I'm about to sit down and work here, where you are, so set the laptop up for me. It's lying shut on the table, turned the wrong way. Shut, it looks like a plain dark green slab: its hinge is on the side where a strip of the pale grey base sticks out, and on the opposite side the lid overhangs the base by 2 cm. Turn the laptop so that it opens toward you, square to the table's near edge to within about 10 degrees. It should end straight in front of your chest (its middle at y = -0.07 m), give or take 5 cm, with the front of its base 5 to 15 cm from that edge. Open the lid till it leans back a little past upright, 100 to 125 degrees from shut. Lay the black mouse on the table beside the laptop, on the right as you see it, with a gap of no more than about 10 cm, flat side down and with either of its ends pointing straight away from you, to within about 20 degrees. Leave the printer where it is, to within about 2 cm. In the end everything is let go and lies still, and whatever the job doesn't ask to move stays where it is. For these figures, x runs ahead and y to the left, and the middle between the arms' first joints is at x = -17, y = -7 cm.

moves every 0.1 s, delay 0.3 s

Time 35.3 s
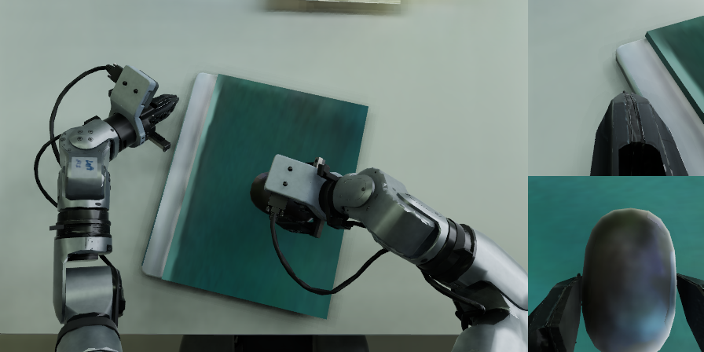C578 R505665277448584518533501594066e561628244 L461670317553556564581492441000e444637243

R515494505502508501500
R515494505502508501500
R514494505502508501500
R514494505502508501500
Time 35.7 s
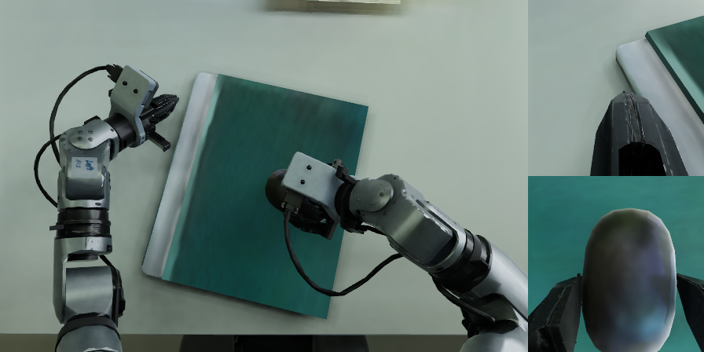C578 R511665277450584523543501590066e564629240 L461670317553556564581492441000e444637243

R515494505502508501500
R516495505502508501500
R516495505502508501500e510495492
R515495505502508501500e509494493
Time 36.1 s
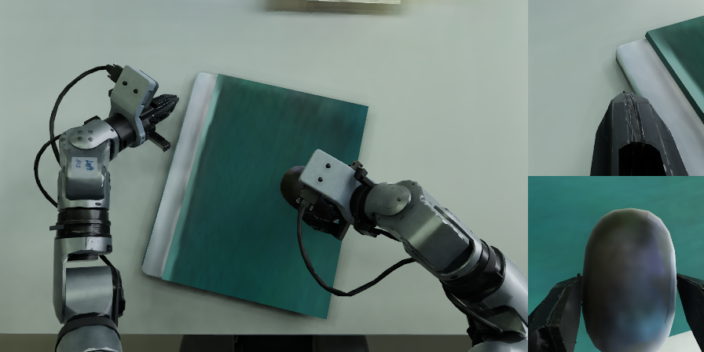C578 R515665278452584527551501586066e566629237 L461670317553556564581492441000e444637243

R513494505502508501500
R513495505502508502500
R516495505502509500500
R516495505502508501500
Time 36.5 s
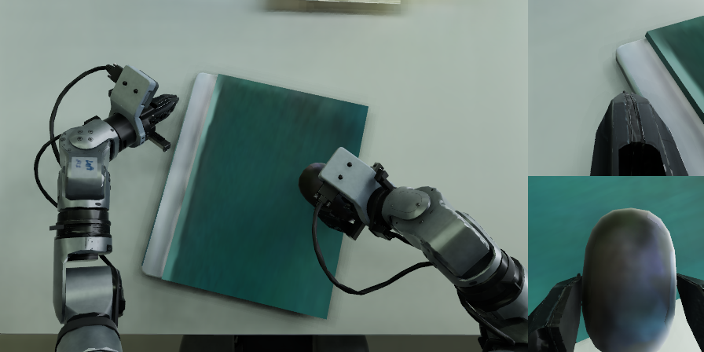C578 R521665279455584532559501581066e568629234 L461670317553556564581492441000e444637243

R514494505502508501500
R515495505502508501500
R516495505502508500500e508493493
R516495504502508500500e509492493
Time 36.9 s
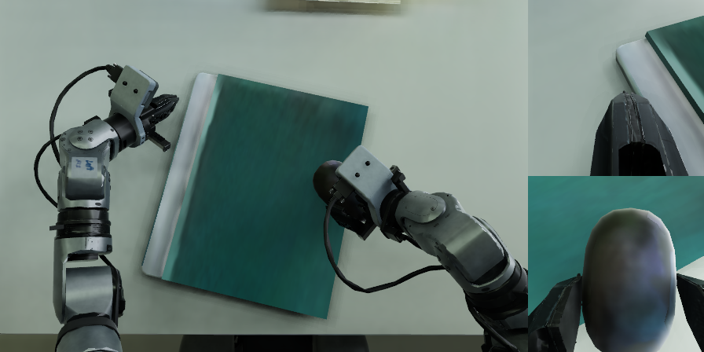C578 R527665279459584536568501574066e570629231 L461670317553556564581492441000e444637243

R516496505502509501500
R513496505502508502500
R516495506502508501500
R516495505502508501500
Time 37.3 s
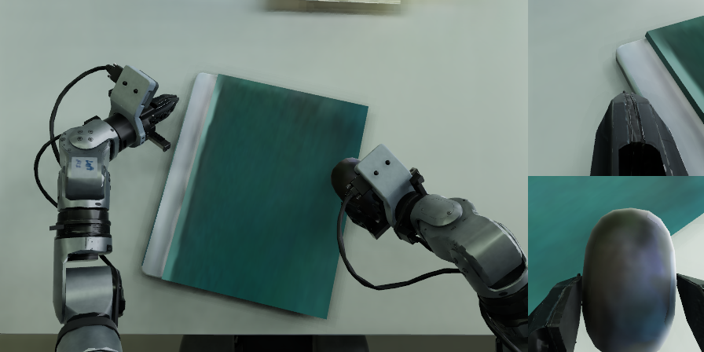C578 R533665280464584541576500565066e572628228 L461670317553556564581492441000e444637243

R518495505502509501500
R518495505502509500500
R517495506502509500500e506492495
R517496505501509500500e507491495
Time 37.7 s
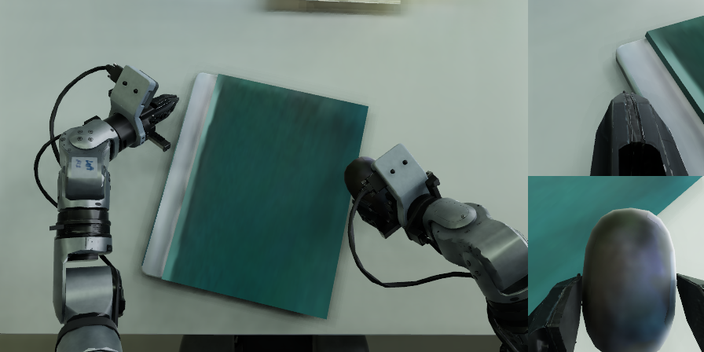C578 R538665280468584544581500558066e573628225 L461670317553556564581492441000e444637243

R515497504501509501500
R514497504501508502500
R518495506502509501500
R517495506502508501500
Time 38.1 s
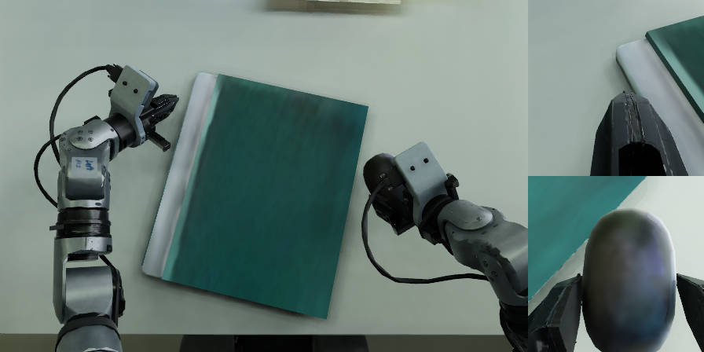C578 R544666281473584547587500550066e574627223 L461670317553556564581492441000e444637243

R517495505502509500500
R517495505502509500500
R518495505502509500500
R519496504502509500500e504494496
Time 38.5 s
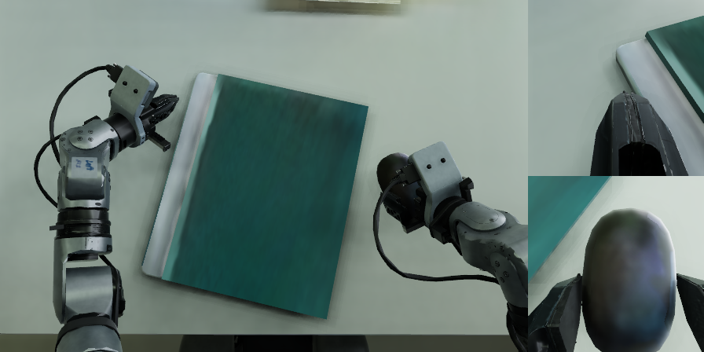C578 R550666282479584550592500539066e575627221 L461670317553556564581492441000e444637243

R517496504502509500500e504494496
R516495505502509501500
R516495506502509501500
R519495505502509500500
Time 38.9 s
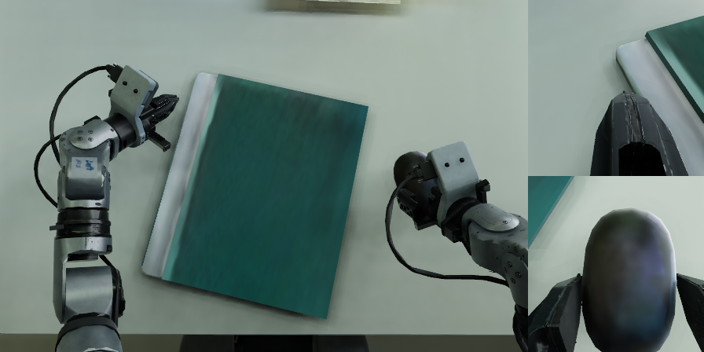C578 R556666282485584552595499530066e575627220 L461670317553556564581492441000e444637243

R519496505502509500500
R517496505502509501500
R515499505502508501500
R513501504502508501500
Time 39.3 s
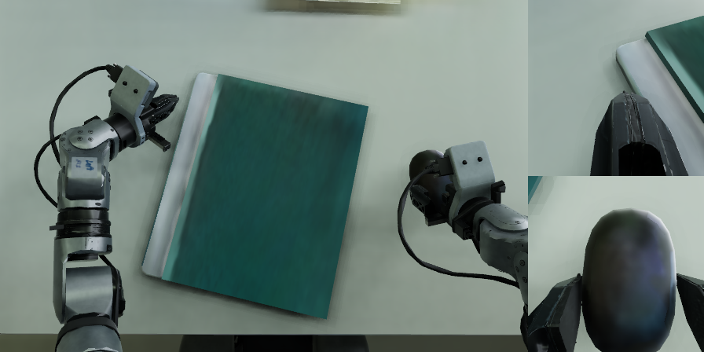C578 R561666283490584553598499520066e575626219 L461670317553556564581492441000e444637243

R512503504502507500500
R512502505502507499500
R513502505502506498500
R511501504502505499500
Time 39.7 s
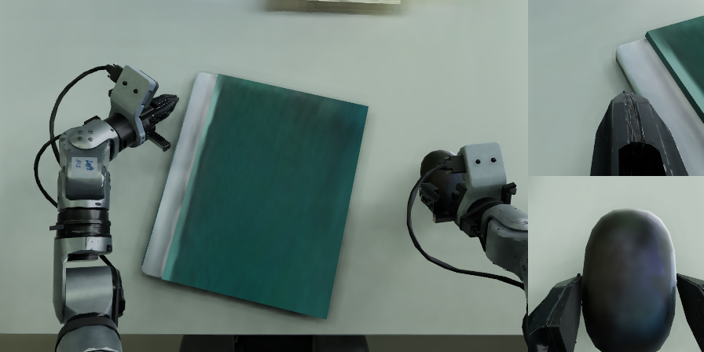C578 R564668283493584554599501511066e575627218 L461670317553556564581492441000e444637243

R508501504502504499500
R505503503502503499500
R504503503
R504502503
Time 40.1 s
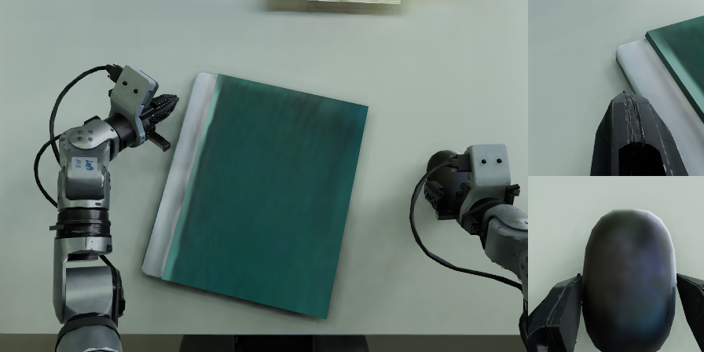C578 R567670284496584554600501505066e574628218 L461670317553556564581492441000e444637243

R503502503
R502502503501501499500
R502502502
R503501503
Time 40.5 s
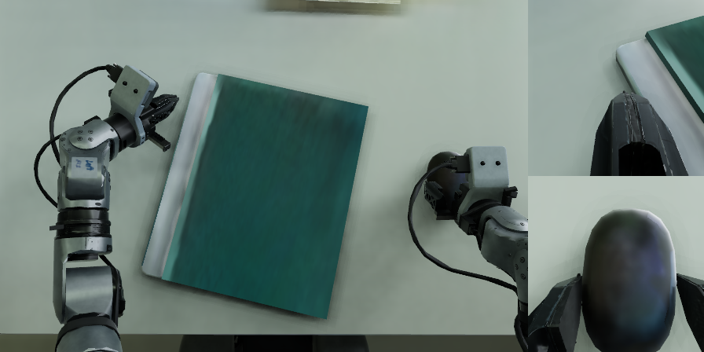C578 R568672284498584555600500504066e573629218 L461670317553556564581492441000e444637243

R503500504502501499500
R503500503
R502499504
R503500503
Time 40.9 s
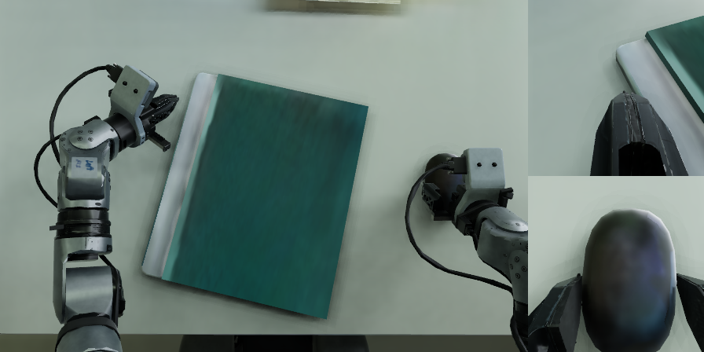C578 R567674284499584554600500503066e573630218 L461670317553556564581492441000e444637243

R502501502
R502502502
R502503501
R502503500
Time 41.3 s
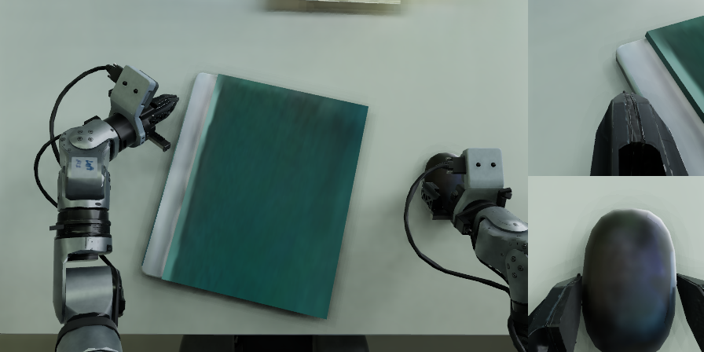C578 R568675285499583555600500502066e573630218 L461670317553556564581492441000e444637243

R501503499499501499515
R501503498499501499515
R502500499500500500509
R503498501
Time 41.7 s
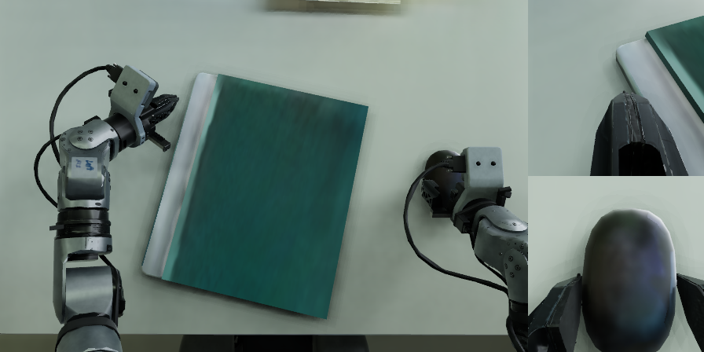C578 R567676285499583556600500502070e572631218 L461670317553556564581492441000e444637243

R503498501
R502498501
R502498501
R501498501
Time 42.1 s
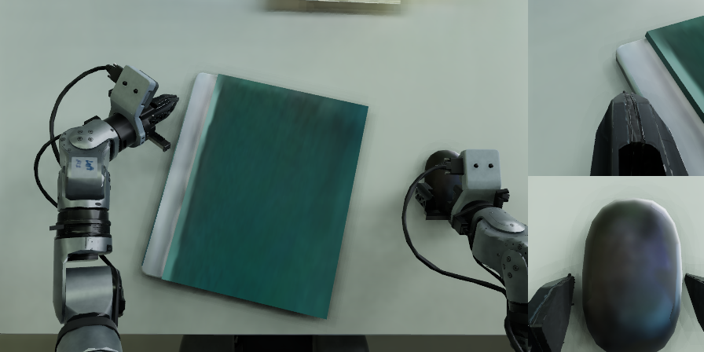C578 R568676285499583555600500502079e572631217 L461670317553556564581492441000e444637243

hold
hold
hold
R500480497
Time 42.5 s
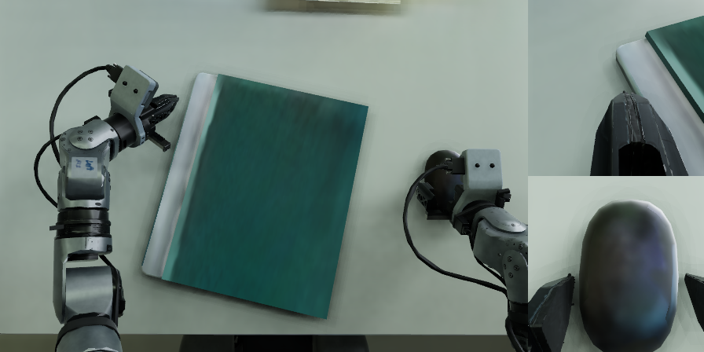C578 R568675285500583555600499502079e573630217 L461670317553556564581492441000e444637243

R500462494
R491461487499493501473
R483471482498486502473
R482485482499484502460
R482494485499485502468
R483499489500486502482
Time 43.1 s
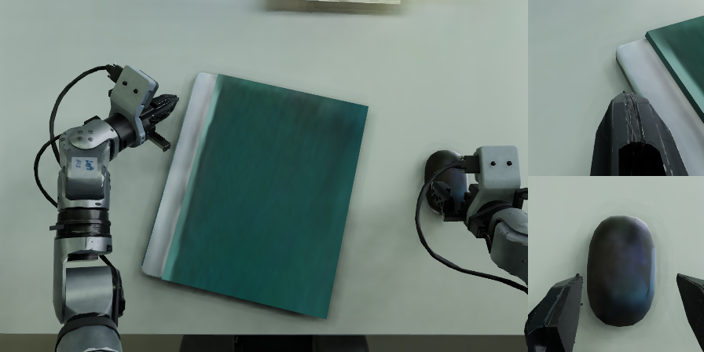C578 R567664280496584555599498511047e576626215 L461670317553556564581492441000e444637243

R489499494501490500500
R489501492500490501485
R489501490499489501485
R488502489499488500493
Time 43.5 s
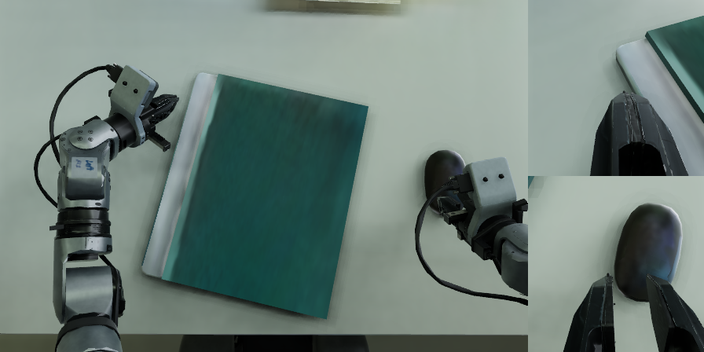C578 R562663276487584553597500525023e578622212 L461670317553556564581492441000e444637243

R490502492500491500500
R490502492500490500494
R489501490500489500495
R488501488499487500500
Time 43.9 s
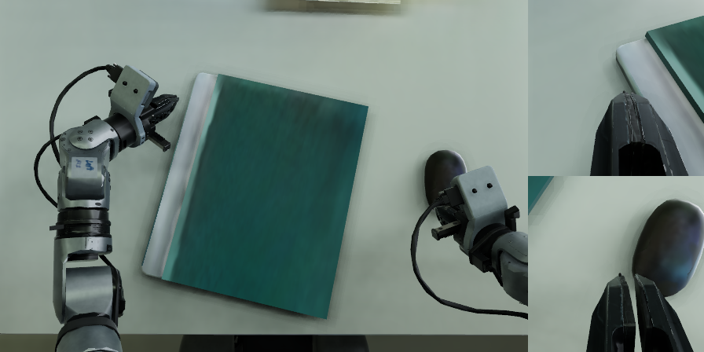C578 R558663273479584551592500538003e579619209 L461670317553556564581492441000e444637243

R490501491499491501500
R491502491500490500500
R490502490500489500500
R488502488499487500500
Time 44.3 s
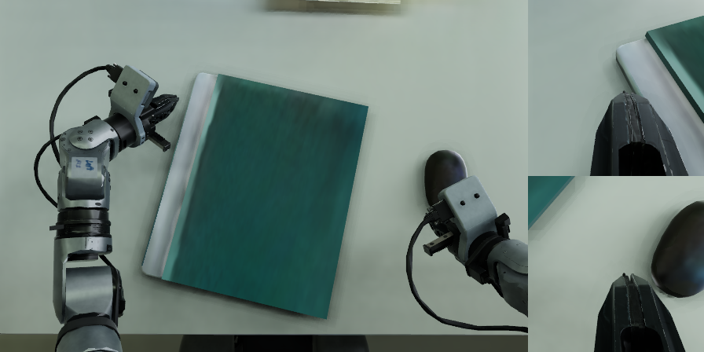C578 R555663270473584547587500549000e580617208 L461670317553556564581492441000e444637243

R491501492499491501500
R491502490499491501500
R490503489499490500500
R488503487499487500500
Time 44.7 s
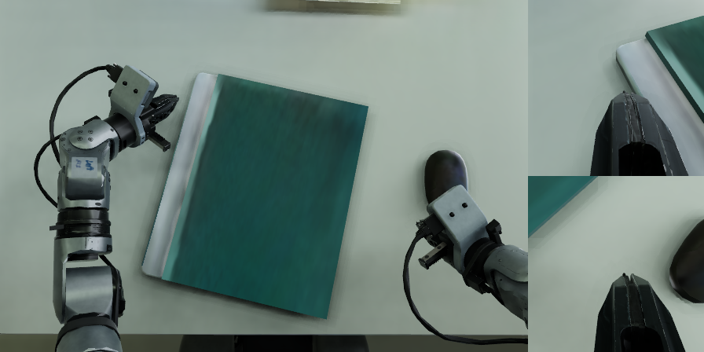C578 R551663266466584543579501562000e580614206 L461670317553556564581492441000e444637243

R491502490500490500500
R491502490499491500500
R490502489499490500500
R488503487499488500500
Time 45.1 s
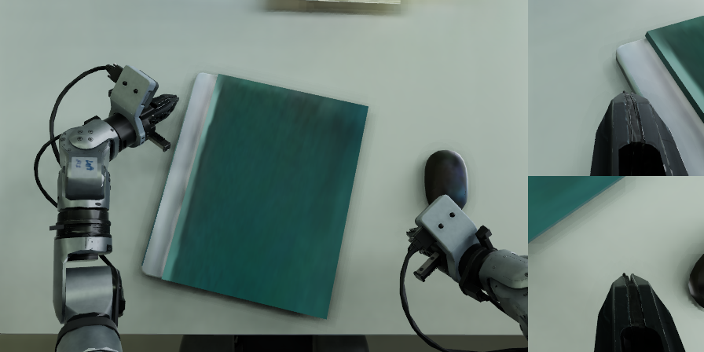C578 R547663262460584538570501571000e581612206 L461670317553556564581492441000e444637243

R491503489499490500500
R491503489499490500500
R490503488499489501500
R488503486499488501500
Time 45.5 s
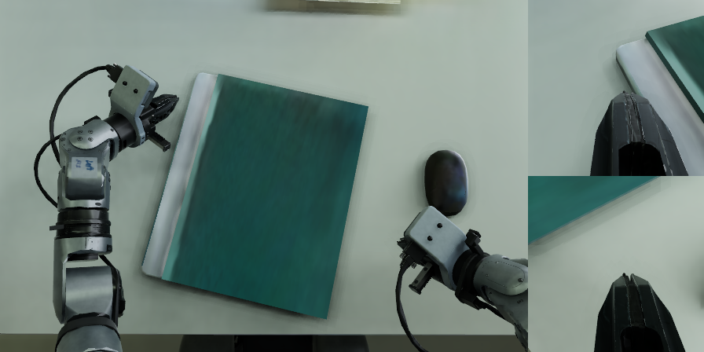C578 R544663259456584532560501580000e581610206 L461670317553556564581492441000e444637243

R491503489499491500500
R491503489498491500500
R490503487498489500500
R488502486498487500500
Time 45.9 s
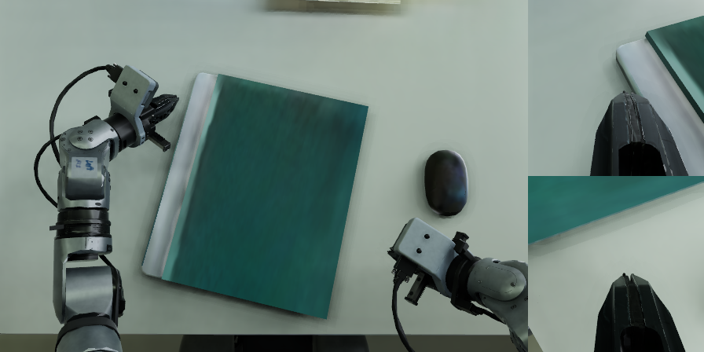C578 R540663256452583527550501587000e581609206 L461670317553556564581492441000e444637243

R491502489499491500500
R491503489499491501500
R490503487498489501500
R488503485498487500500
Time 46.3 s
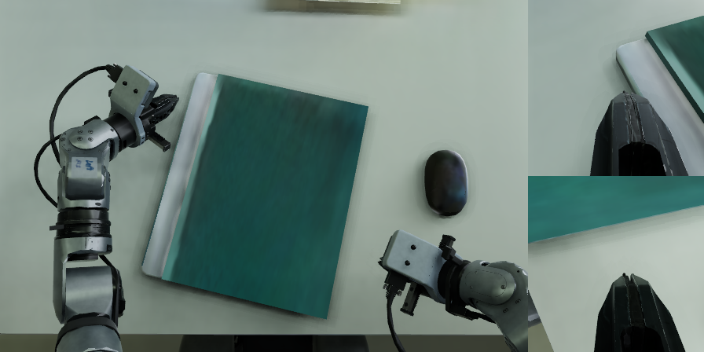C578 R537663252449584520538501593000e582608207 L461670317553556564581492441000e444637243

R491503488498491500500
R491504487498491500500
R490503487498490500500
R488503485498488500500
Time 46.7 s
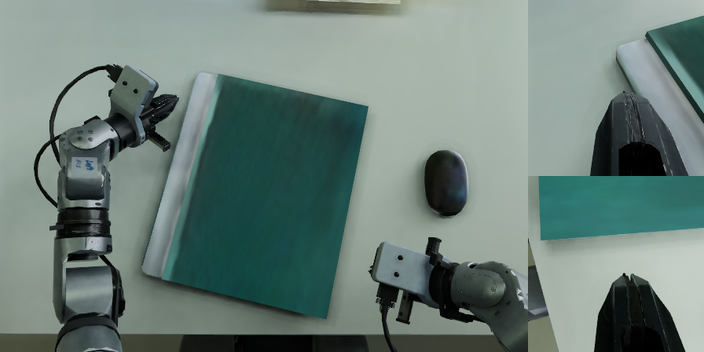C578 R533663249447584513525501597000e582608209 L461670317553556564581492441000e444637243

R491503486498490500500
R492503487498491500500
R492503488498491501500
R492503488498492501500
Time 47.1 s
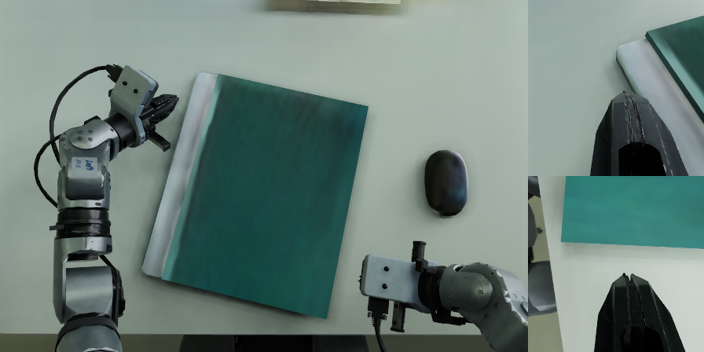C578 R530663246446584506512501599000e582608211 L461670317553556564581492441000e444637243

R492503488498492500500
R492503489498493500500e500501507
R494503491497495500500
R497506492497497500500
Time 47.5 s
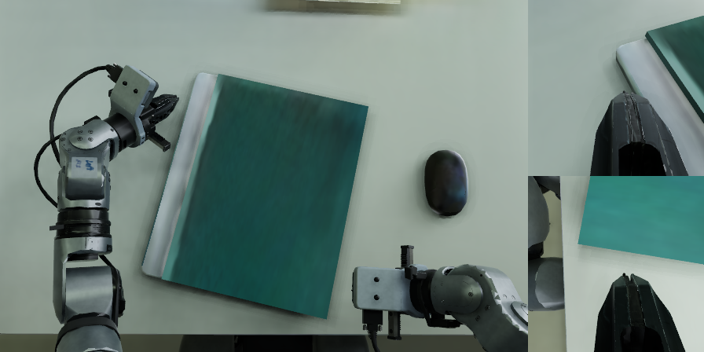C578 R527664243445584500502501600000e582608212 L461670317553556564581492441000e444637243

R497507493497498501500
R498508494
R499508496
R499508496498499500500
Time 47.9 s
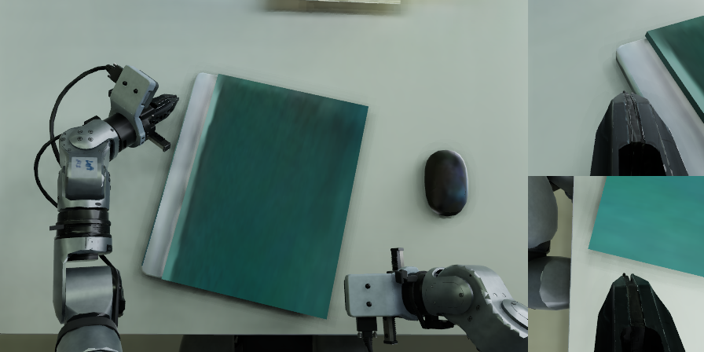C578 R526664241445584496496502600000e582609214 L461670317553556564581492441000e444637243

R499507496
R499507496
R499507496499499500500
R499507496
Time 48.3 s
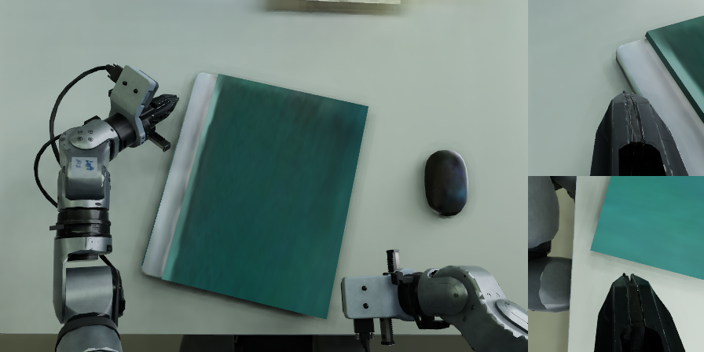C578 R525666241445584495494502600000e581611214 L461670317553556564581492441000e444637243

R499507496
R498507496498499500500
R498507496
R498507496498499500500
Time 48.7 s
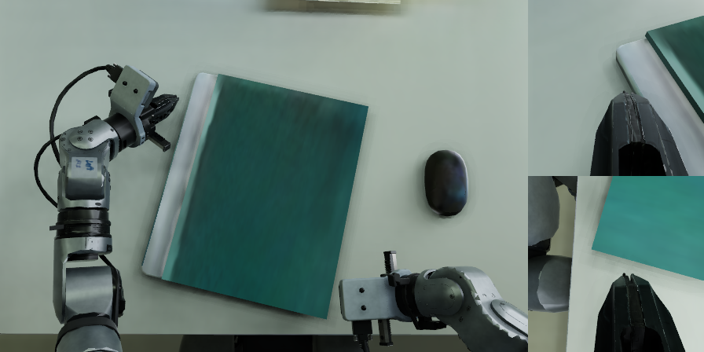C578 R525668240446584495493502600000e581612214 L461670317553556564581492441000e444637243

R499508495
R500506496
R500504496
R500502497
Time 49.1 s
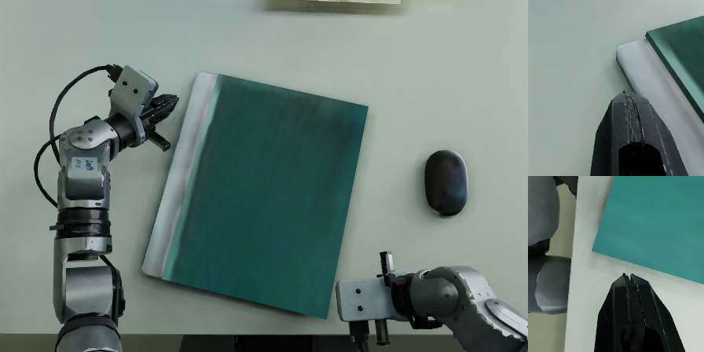C578 R524669240446584494491502600000e581613214 L461670317553556564581492441000e444637243

R500502496
R500502496
R500502496
R499502497
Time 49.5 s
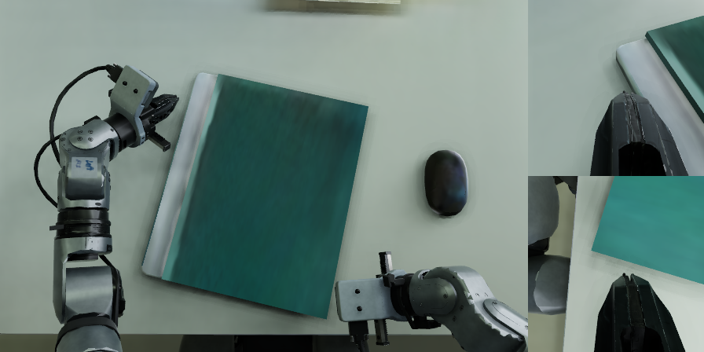C578 R525670240446584494491502600000e581614214 L461670317553556564581492441000e444637243

R500502498
hold
hold
hold
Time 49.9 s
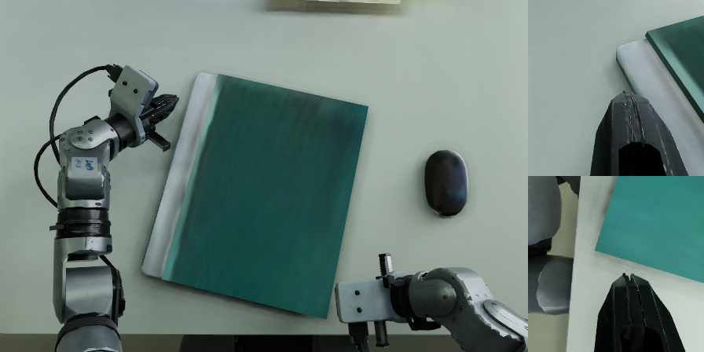C578 R524670239446584493492503600000e581614214 L461670317553556564581492441000e444637243

hold
R499506500500499501500 L500505499
R497513500 L501511500
R497514500 L503513501
R497515500 L505516501
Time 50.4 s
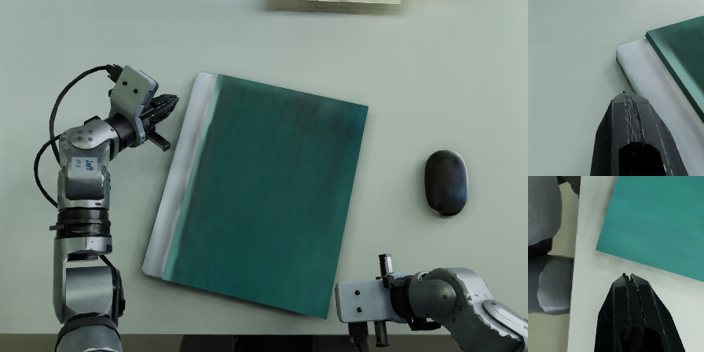C578 R524671239445583492491503600000e580615214 L461671317553556564581492441000e444637243

R496517500 L506516502501500500500
R496515500 L506514502
R493508501500499500500 L510509500
R492504501 L515505499499501500500
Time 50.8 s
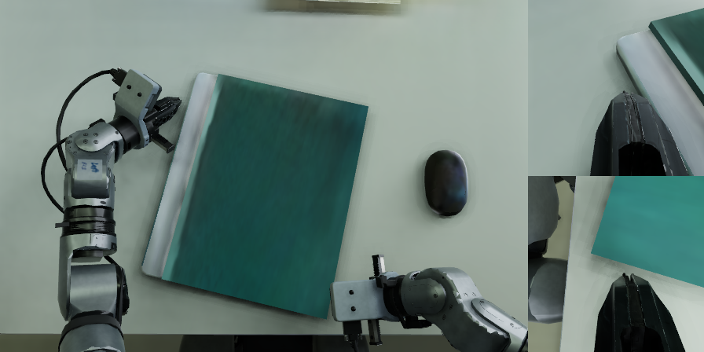C578 R523676239444583492491504600000e579619215 L462675318553555565581491442000e446638244

R492502503500501499500 L517503499
R491498503502502502500 L518505496498503497500
R489494503503501505500 L524506493498506495500
R489492503503501506500 L525505492497507494500
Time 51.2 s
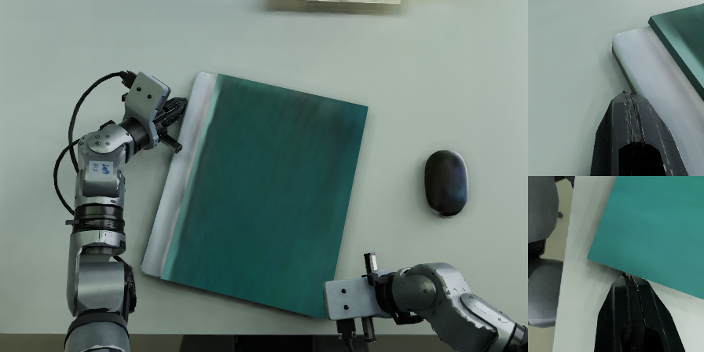C578 R521677239446583489487505599000e578621216 L464677319550555566582493443000e447638244

R486492499502499506500 L526505492497508494500
R483492497502497506500 L530505491496508494500
R481492495502495507500 L533505491496509494500
R480492494503495507500 L535504490496509494500
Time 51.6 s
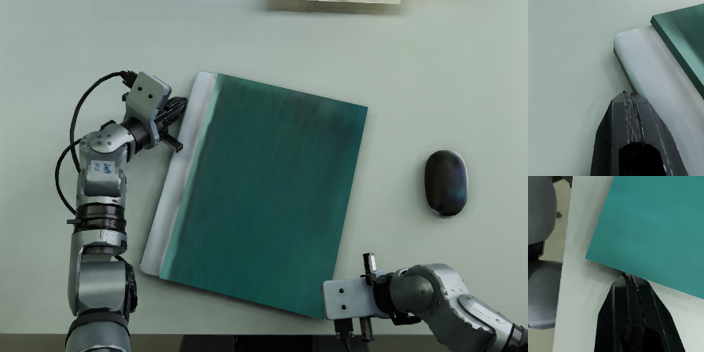C578 R521677239446583491489504599000e578621216 L464677319551555566582493443000e448638245

R480492494503495507500 L536505489496511494500
R480492496503495507500 L536505488496511494500
R481492497503495508500 L537505488496511494500
R482492498503495507500 L537506487496511494500
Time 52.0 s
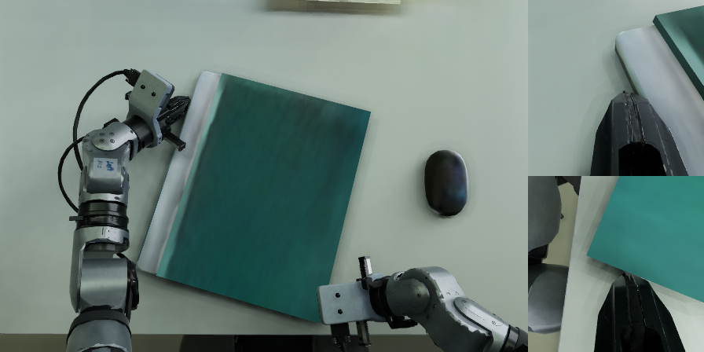C578 R519677237445583489486504599000e578622216 L465677320551555566582492443000e448638245

R483492499503496507500 L537506487496511493500
R483492499503496507500 L536506487496511493500
R484492501504497507500 L536507487495510494500
R485492501504497507500 L536507487495510494500
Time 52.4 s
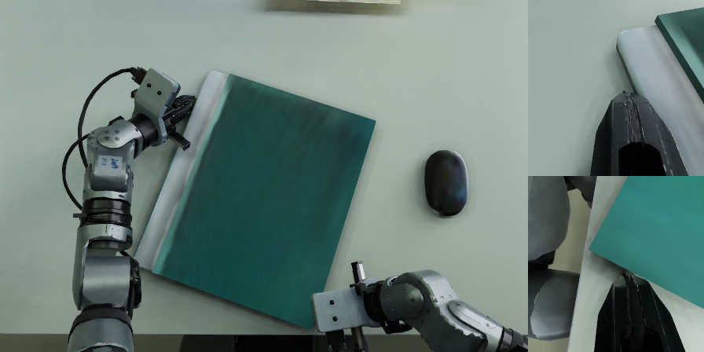C578 R517677235444582486482505598000e577623216 L468677320553555564580492441000e449637246

R484493501504497507500 L535507486495510494500
R484493502504497507500 L535508486495510494500
R484493501504497507500 L535508486496511494500
R485493502504497506500 L535508485495510494500
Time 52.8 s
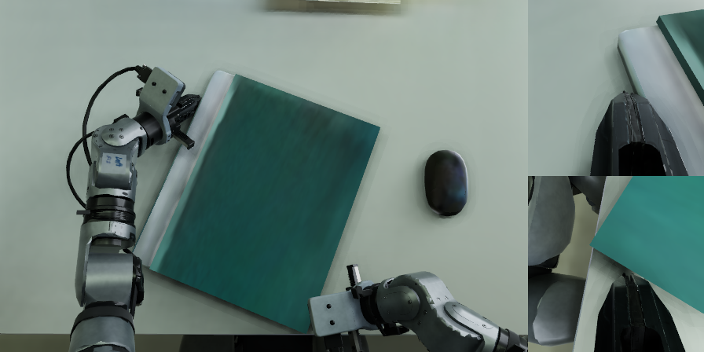C578 R516677234443581485480504598000e577624216 L469677320554555563579492440000e450637247

R485492502504498506500 L536508485495510494500
R485492502503498506500 L536508485495510494500
R485492503504498506500 L535508484495511494500
R485492502504498506500 L536508484495511494500
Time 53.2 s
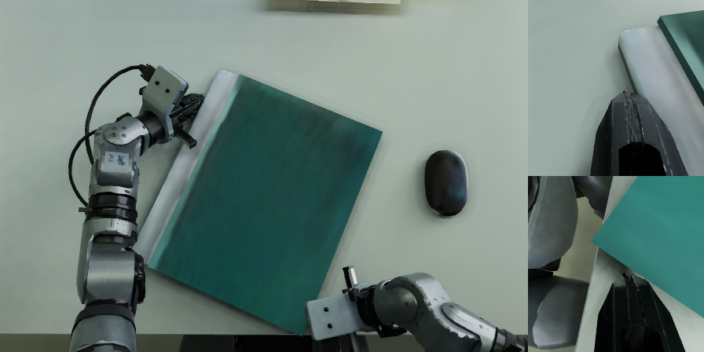C578 R514677233442580483478504597000e576624216 L471677321555555563578492438000e451636248

R485492502504498507500 L536508483495511494500
R485491502504498507500 L536508483495510494500
R486491503504498507500 L535508483494510494500
R487492504504498506500 L534509483494510494500
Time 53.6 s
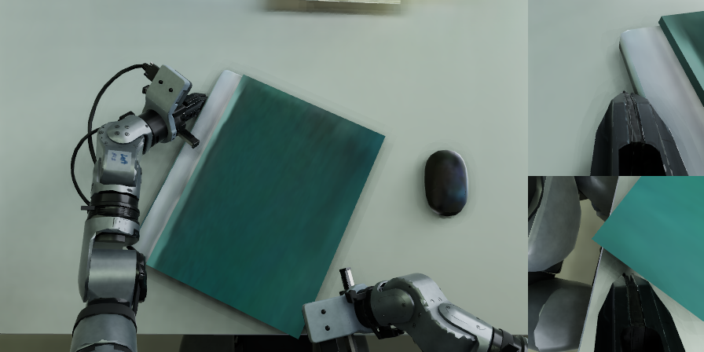C578 R514677232442579482477504597000e576625216 L472677321556555562577492437000e451636248

R488492506504499506500 L531509483494509494500
R488492506504499506500 L530509483495509494500
R500500500500500500500 L500500500500500500500
hold
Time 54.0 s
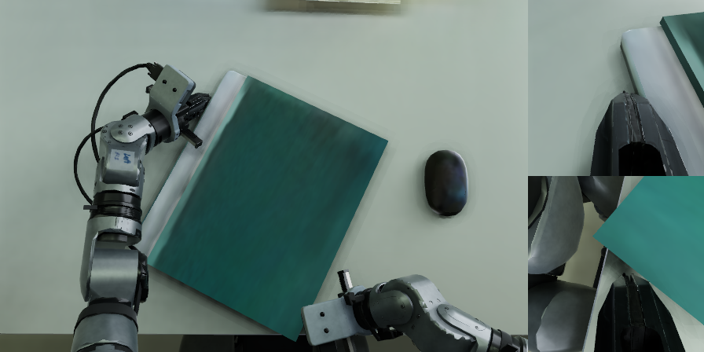C578 R513677231441579481475505597000e576625216 L473677321556555562577492437000e452636248

R498499501 L504501498
R497498501 L505502498
R497498501 L507502497
R497498501 L507502497
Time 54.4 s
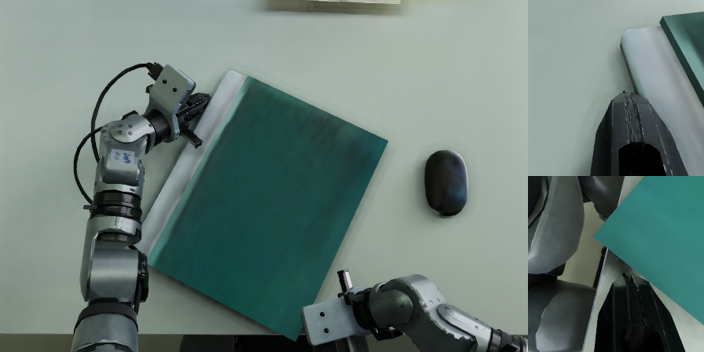C578 R513677231441579481475505597000e576625216 L473677321556555561577492436000e452636248

R497498501 L507502497
R497498501 L507502497
R497499501 L506502497
R497499500 L504501498
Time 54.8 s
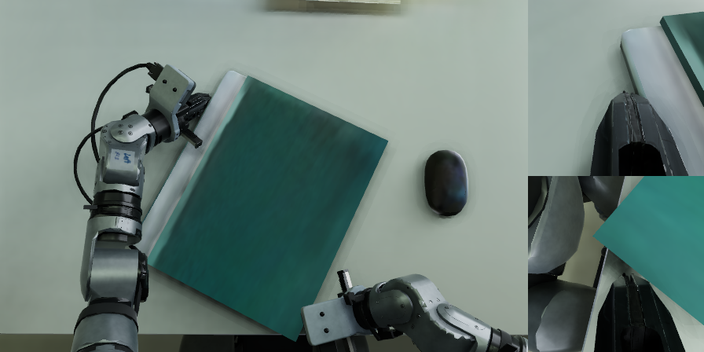C578 R513677231442579481475505597000e576625216 L473677321556555561577492437000e452636248

R497499501 L503501498
R497498501 L503501498
R512488505500501501500 L495485495500504501500
R527477509500503500500 L488470492500506502500
R525476511500504500500 L492471488500508502500
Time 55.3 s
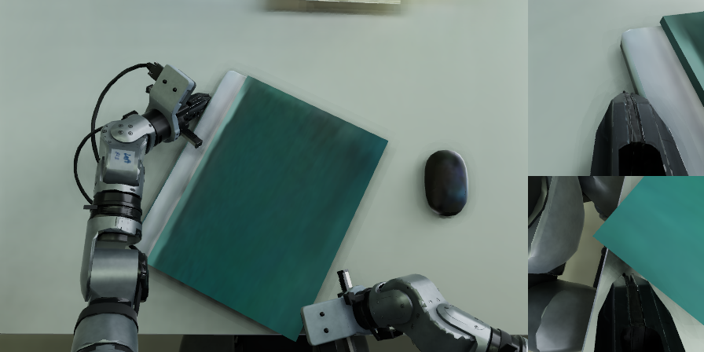C578 R513677231442579481475505597000e577623216 L473677321556555561577492437000e451636248

R513481511500504501500 L493480490501505502500
R507486511500504501500 L491490489501503503500
R510488509499504498500 L490492489502502503500
R510488509499504498500 L490492489502502503500
